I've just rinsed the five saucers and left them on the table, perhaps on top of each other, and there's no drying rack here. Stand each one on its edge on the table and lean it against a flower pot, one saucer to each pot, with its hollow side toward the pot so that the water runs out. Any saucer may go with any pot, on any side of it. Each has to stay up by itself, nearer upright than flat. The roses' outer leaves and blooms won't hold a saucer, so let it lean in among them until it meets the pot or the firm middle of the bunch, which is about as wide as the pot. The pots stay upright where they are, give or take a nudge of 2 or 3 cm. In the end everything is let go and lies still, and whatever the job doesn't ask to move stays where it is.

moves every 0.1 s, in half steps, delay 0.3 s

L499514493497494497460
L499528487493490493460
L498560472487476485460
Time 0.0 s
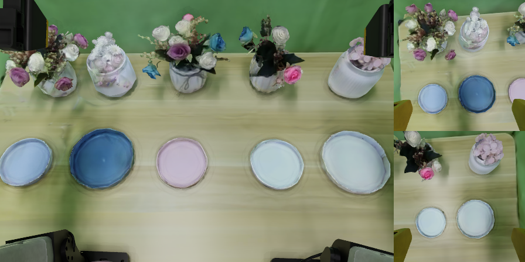C562 R567569321504589545600498493094 L431567326503588548600500494094

L498578459481466479473
L496606442473452470484
L494624437470442465500
L497634435469438460500
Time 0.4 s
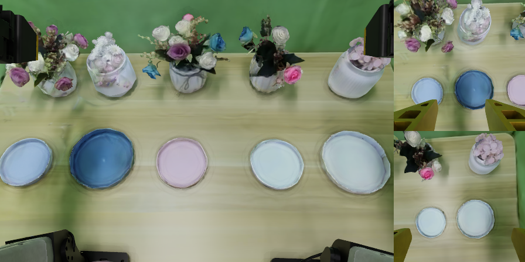C562 R567569321504589545600498493094 L431578323504592539600494503031

L500634435468436459500
L503624441473444462500
L507616445477452466500
L508596455488466475500
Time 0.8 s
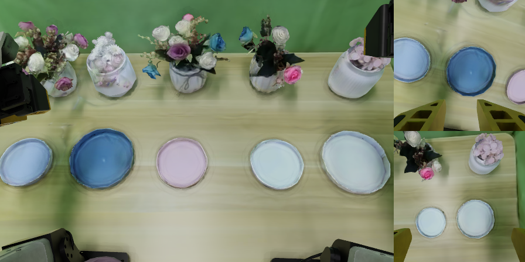C562 R567569321504589545600498493094 L429599313509597523593483532028

L507580464495476483500
L507554475501488489500
L507538480502494493500
L505518493504498496500
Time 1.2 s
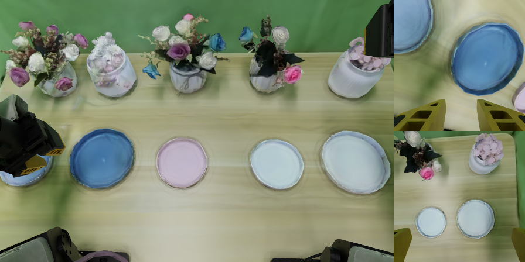C562 R567569321504589545600498493094 L428622302519597512578477558028

L504506499506500497500
L503498503507500496500
L503496503507502496500
L503496503506502497500
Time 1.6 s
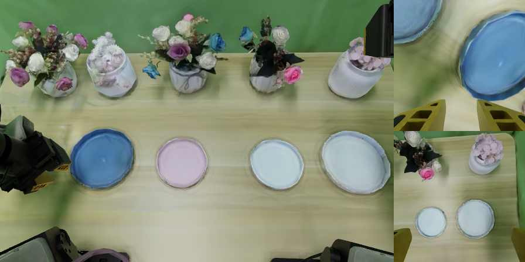C562 R567569321504589545600498493094 L428627299521597511576477561028

L504496504506502497500
L504496504
hold
hold
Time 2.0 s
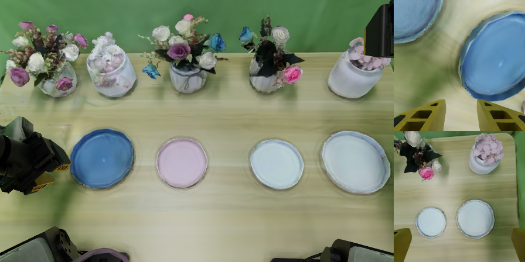C562 R567569321504589545600498493094 L428627299521597513576476561028

hold
hold
hold
L499508501
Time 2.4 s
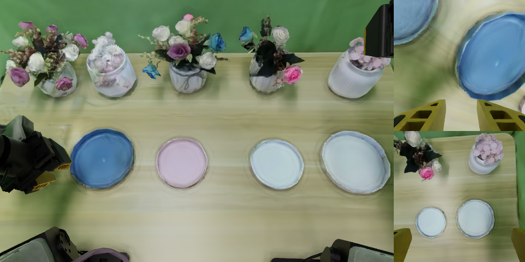C562 R567569321504589545600498493094 L429627300522596514576474560028

L497516503
L498532504
L500546506
L504556504496502498500
L510560502493502498500
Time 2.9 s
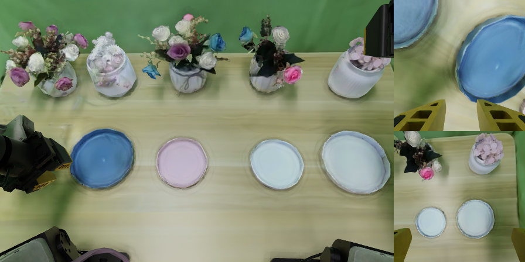C562 R567569321504589545600498493094 L428629301521596516576473559028

L513550499493500498500
L514540498493500498500
L510526496493498498500
L507518496493498498500
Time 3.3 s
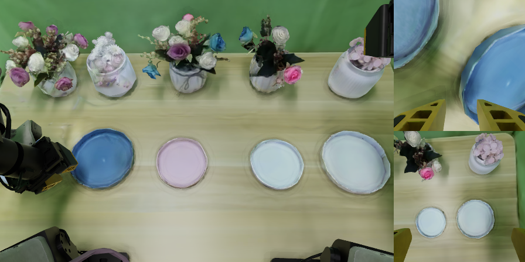C562 R567569321504589545600498493094 L428638302521596517577473558028

L507512496493498498500
L506508497
L506506497
L506506497
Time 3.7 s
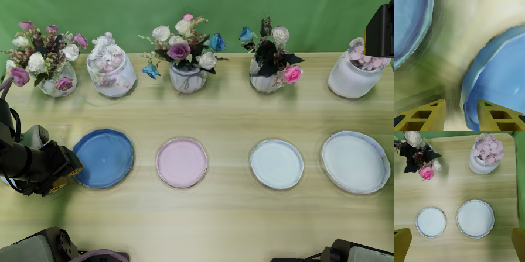C562 R567569321504589545600498493094 L428640302521596516577473559028

L506506497
L503504497
hold
hold
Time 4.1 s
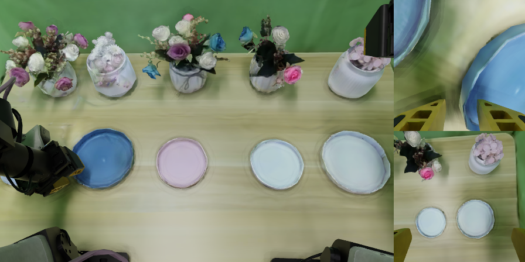C562 R567569321504589545600498493094 L429641302522596515576474559028

hold
R490502495501500504500 L497500500499500501472
R479506492502500509500 L497500500501500501472
R454512482506502519464 L497500500501500501492
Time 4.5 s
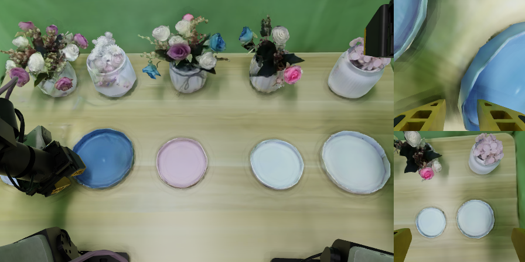C562 R567569321504589545600498493094 L429641302522596514576474560028

R430510477511502527464
R402510467517502539483 L499496501
R387514462519504548500 L500492500
R379518459517506555500 L504478502501502499497
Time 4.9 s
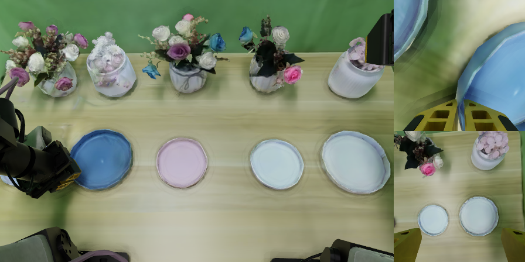C562 R565573319501590543600502493067 L429641302522597514576474560004

R376520459514508557500 L510464505503506494497
R377520458513508559500 L532446517509516483497
R379524456510510559500 L549430536521526473497
R383524452507510558500 L580420552532542455497
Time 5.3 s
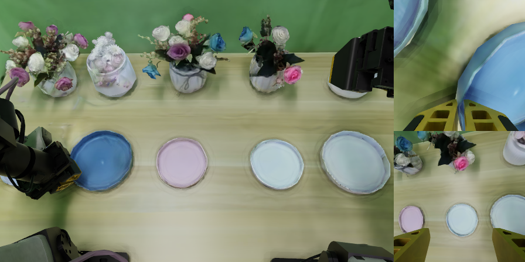C562 R548576313485584553597522494058 L430641300523597512576475560003

R389526452503512560500 L605418556537552439497
R400528456500516554500 L623416558539560430497
R408528459499520547500 L633416554539562421497
R421530467496522534500 L633414554539558421497
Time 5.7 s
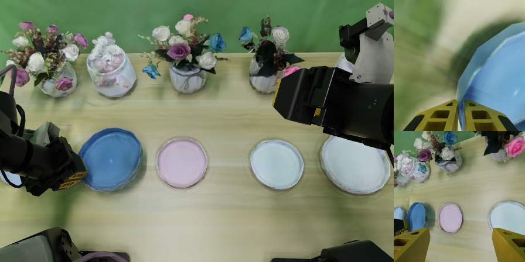C562 R525580305458568561586551502058 L440633302541591509578459547003

R436528474495526524500 L632412553540554423497
R457518488497528514500 L622414551536542435497
R468514497498526510500 L614416548531532445497
R484508506500522506500 L594422544523518460497
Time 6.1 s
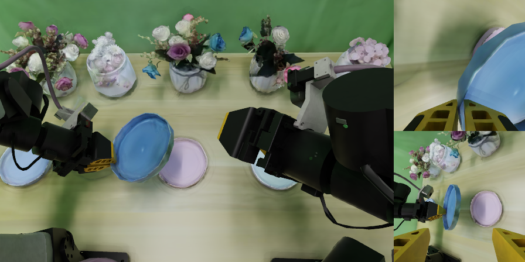C562 R506585296444558559574567504058 L460625306572570499569430518003

R494506508501518504500 L579430539516506470497
R501498507503514503500 L558442531507498478497
R500498506503508503500 L546446523501496483497
R501498504501506501500 L529450520501496486497
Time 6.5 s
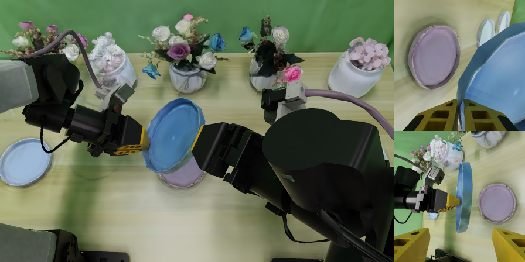C562 R502587295447558562573568498058 L474618310582557493557418500003

L519454518505496487497
L513458518508498488497
L512460516510498488497
L512462516510500488497
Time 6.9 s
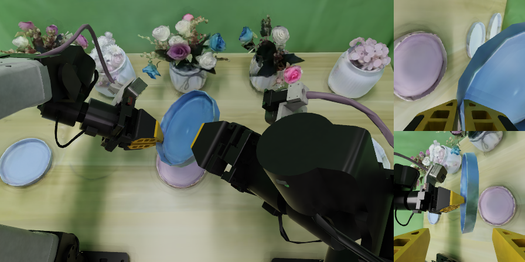C562 R502587296449557564572569496058 L480616311583555492555416503003

L511462515510500488497
L509468513509500489497
L507478507505500493497
L503488503
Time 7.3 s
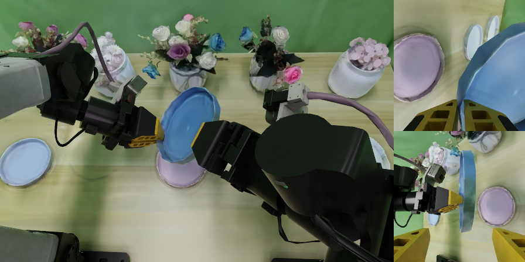C562 R502587296450557565572569495058 L481614313585553494553415502003

L501496501
hold
hold
hold
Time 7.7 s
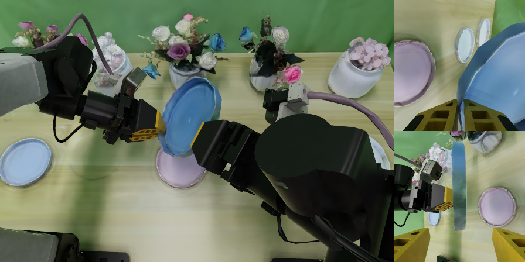C562 R502587296450557565572569495058 L481611314587550495550413500003

R494504505
R490508509
R482520519
R476528527
R476534530
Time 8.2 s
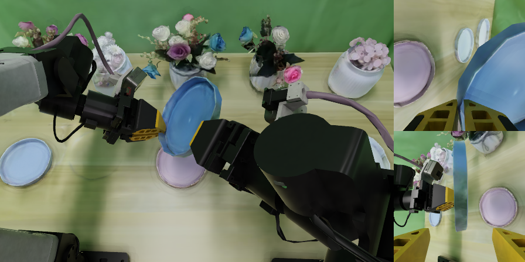C562 R501587297449556565571570496058 L481611314587550495550413500003

R477534532499498499500
R485526522
R491518514
R498508507
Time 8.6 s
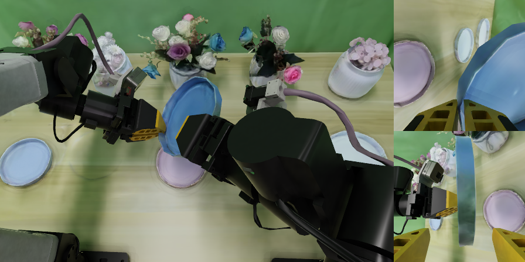C562 R495592301449555566571571495058 L481611314587550495550413500003

R501502504
R503500503
R503500503
R503500503
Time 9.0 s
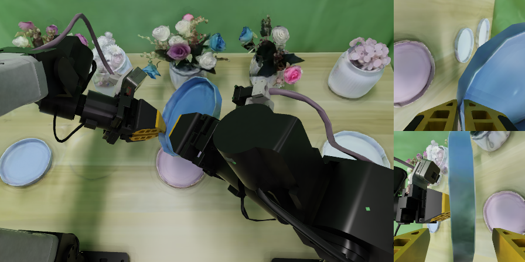C562 R494594303450556565571570495058 L481611314587550495550413500003

R503500503
hold
hold
hold
R500498500500500500460
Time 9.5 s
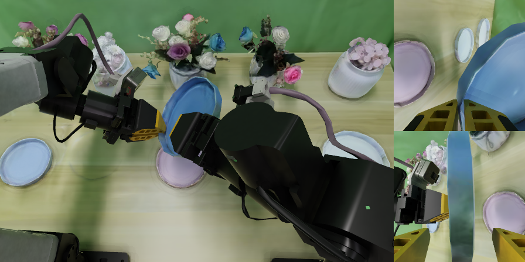C562 R494595303449557565572570495058 L481611314586550495550413500003

R501498501500500500460
R501498501500500500464
R500498500500500500481
R499496499501500501486
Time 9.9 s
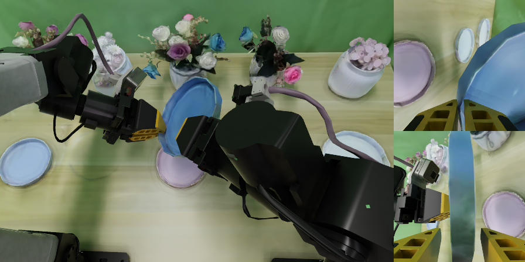C562 R494595303449557565572569495019 L481611314586550495550414500003

R499496499501500501486
R499496499500500500486
R500496500
R500496500
R500496500
R500496500
R500496503
R500496503
R499496501
R499496501
R499496501
R499496501
R499496501
R500496503
R500496503
R499496501
R499496499
hold
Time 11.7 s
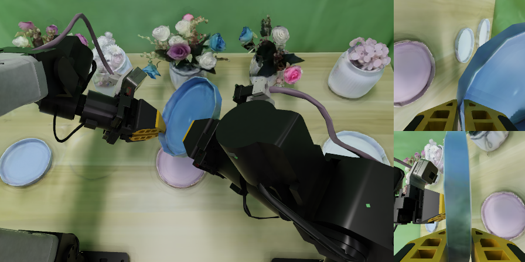C562 R495595303450557565572569495015 L481611314586550496550414501003

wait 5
L499500501501502501517
L497500500501500501517
L487494504501500501512
L476488503
R503500497501502499490 L455486504500490503500
R504500496500502497490 L436488507500480506500
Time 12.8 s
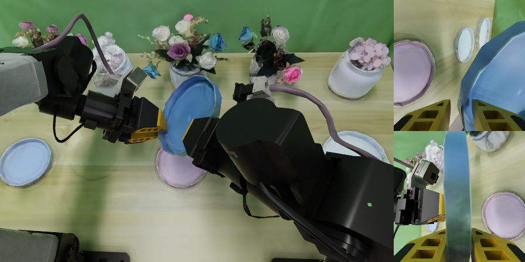C562 R494594303450557565572569495015 L481611313586550494550414500019

R516488482499508487490 L419498501491462514500
R526474469500512479490 L411504492488450519500
R544460468503522470490 L405520479475434526500
R563456477506532462490 L405540465459422526500
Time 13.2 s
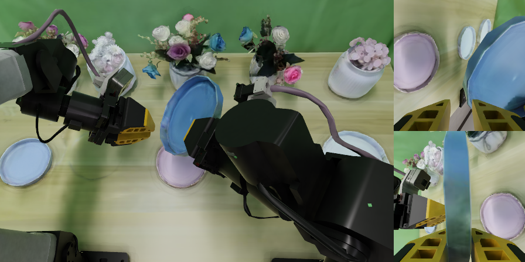C562 R496595302453561564575565493015 L473608313585552501552415507019

R583472502508542455490 L403548462451414526500
R595482524509546454490 L398552463448408526500
R607502543508546449490 L397554464445402526500
R611512553508542447490 L396556463445400526500
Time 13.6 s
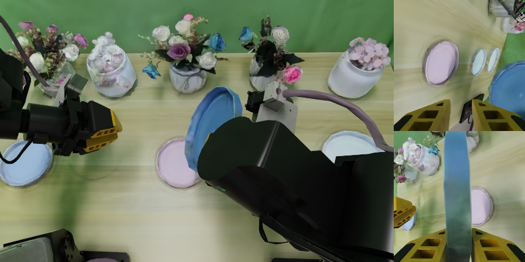C562 R506590295476571566588545485015 L457609310572564526557424532019

R619518559507542442490 L393556460445398526500
R622520557504538436490 L390556457448396526500
R626526555502536431490 L389556455451398526500
R629530553498534426490 L387556454451398526500
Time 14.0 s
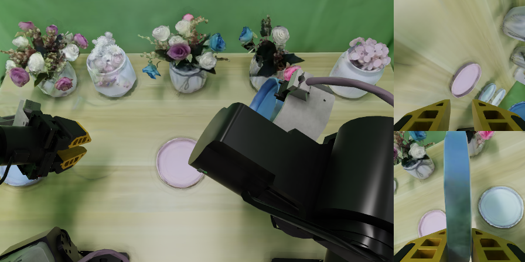C562 R524592302513572568591518463015 L441613307545580540543442569019

R634538549494534422490 L388556451456408523500
R634538546492532420490 L389554447459416521500
R634534540489530420490 L395554447467436514500
R634530534487530420490 L405552449473452509500
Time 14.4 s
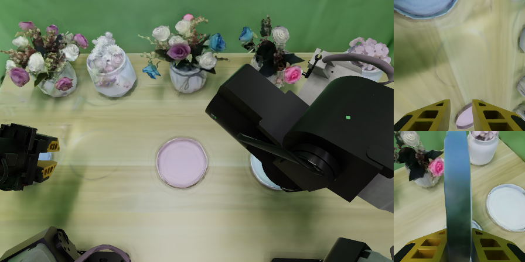C562 R540595311545564562583496445015 L427618303518590539517458589019

R626528528483524428490 L424546453480472505500
R618526520479520438490 L444540459484486501500
R603526509473512449490 L466532469489496499500
R589534503465506459490 L481526476490498498500
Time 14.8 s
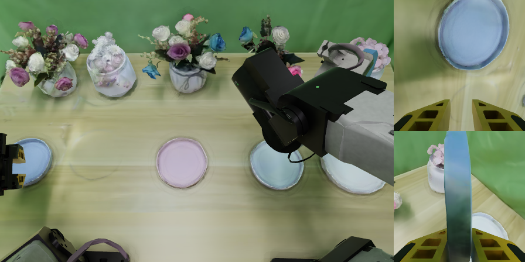C562 R562600323575542550563474427015 L408623298499595531489469595019

R574548501460500468490 L491520481493498498500
R565558503459498475490 L495518486493498498500
R556570508460496483490 L496518487493496498500
R550578514462494488490 L496518487494496497500
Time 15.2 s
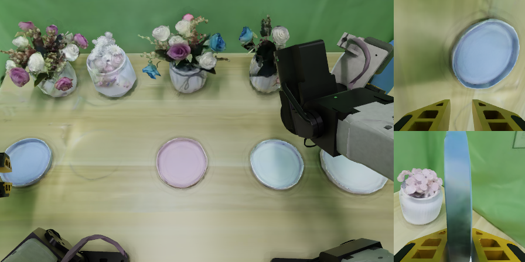C562 R576600330585528545552470420015 L404625295498596529489471595019

R545582516466492493490 L499518487494494497500
R540580517469492496490 L501516489494496497500
R532574511472492499490 L502512490494496497500
R527566508475492499490 L500508492
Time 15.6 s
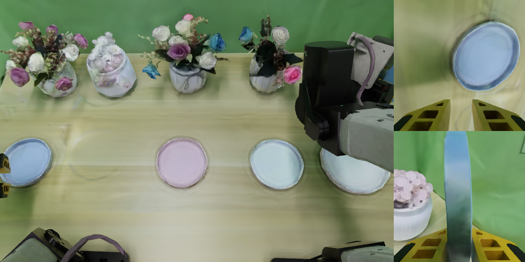C562 R585606335587525542549462422015 L403625295498596528489472595019

R517552501482494501490 L500504494
R510542496484494501490
R506534492487496501490
R503530489489496499490
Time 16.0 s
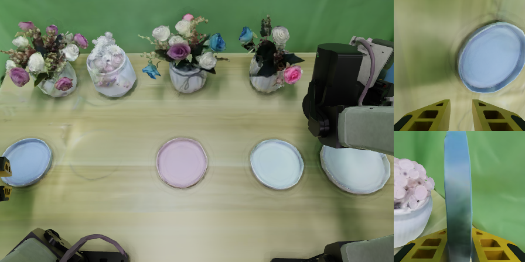C562 R590613338587527542550456425015 L404627294498597526488474596019

R505530487489498499490
R503530486489498502490
R502530485489498502490
R502526485490498501490
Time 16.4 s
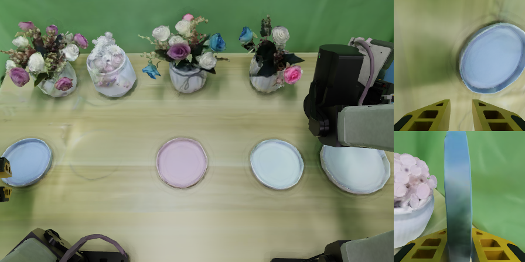C562 R590613339586527543550456426015 L403627294498597526487474596019

R502518490493500501490
R502510496
hold
hold
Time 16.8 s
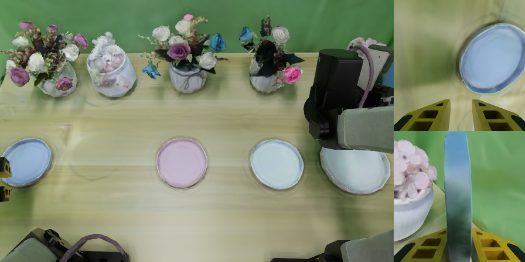C562 R590616338586529542551453428015 L403627294498597526487474596019

hold
R503504503501498501490 L499508501
R505510506 L497516503
R511520515501494504490 L491532505
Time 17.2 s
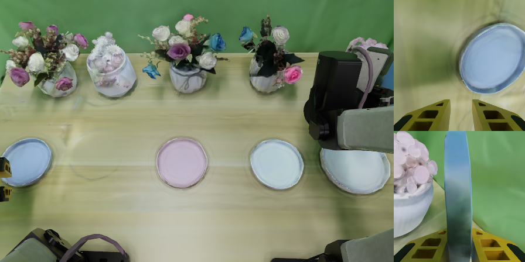C562 R590617337586530542551452429015 L403627294498597526487474596019

R512530519498490504490 L488544508
R509534524497488506490 L491552508
R503538527495486507490 L495556510
R496530525497488506490 L498546510
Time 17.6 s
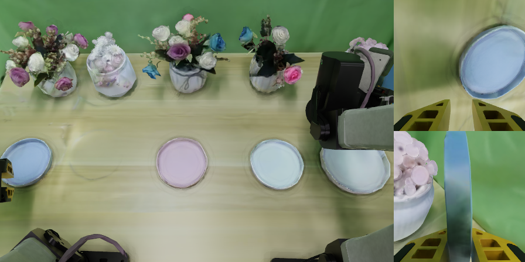C562 R592618339585530543552455428015 L402630294498596526487474596019

R492518524500492503490 L501538510
R491506519501494501490 L501522507
R492496518 L503514506
R494494517 L503506506
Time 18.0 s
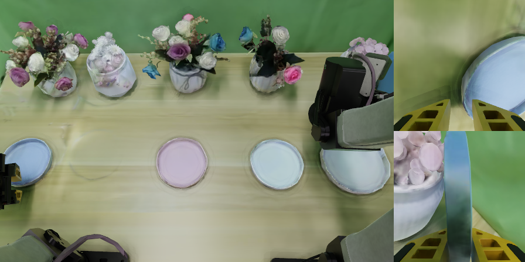C562 R593625341582534546557454432015 L401639295498597526486474595019

R494494517 L503504506
R494494517 L503502506
R494494517 L503502506
R494494517 L501500507
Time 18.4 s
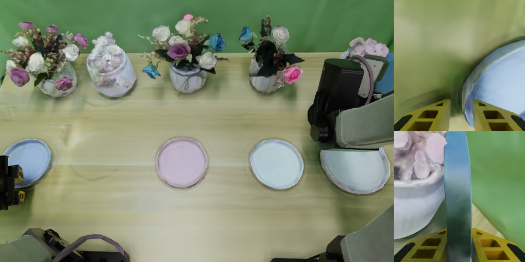C562 R593626342582535546557454432015 L401641296498597526485474595019

R495494515 L501500507
R497494511 L501500504
R497494508
R497494506
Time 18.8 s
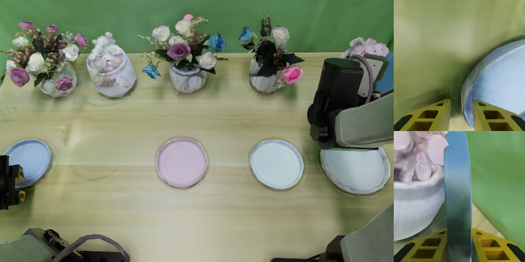C562 R593626342582534546557455432015 L401641296498597526485474596019

R498494504
R500494503
R500494500
R500496500
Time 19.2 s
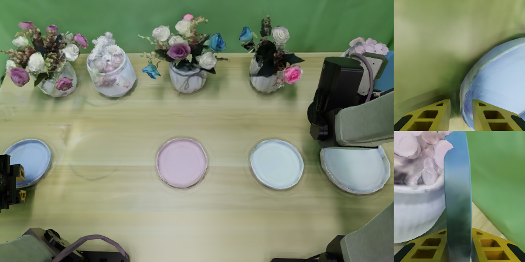C562 R593626343581535547559455432014 L401641296498597526486474596019

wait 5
R500498500500502497526 L499500501500500500481
R500498500500502497526 L500500500500500500481
R500500497499500499519 L500500500500500500495
R500504497 L500500500500500500495
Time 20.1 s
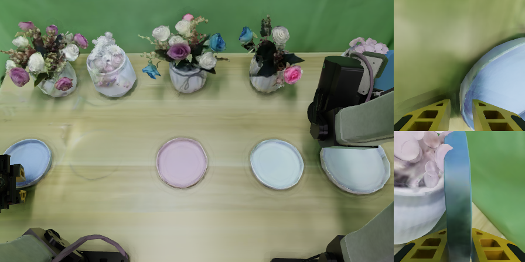C562 R593625344581534548558456432021 L401641296498597526486474596006

R500504497 L500500500500500500495
R500504497
R500504497
R500504497
